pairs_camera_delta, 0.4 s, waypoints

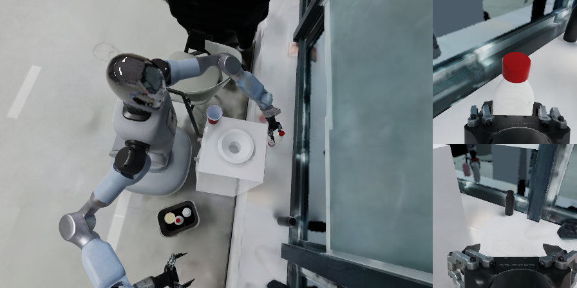R -108 525 972, 73 -6 69, 34 90 -28, 103. L 408 -32 1497, 39 80 46, -80 54 -26, 59. Camera 1860, 10 -31 -95

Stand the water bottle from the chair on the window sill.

L: position x=-2 y=-1 z=+4 rotation rx=+0.2 ry=-0.5 rz=+0.1 grip=+33
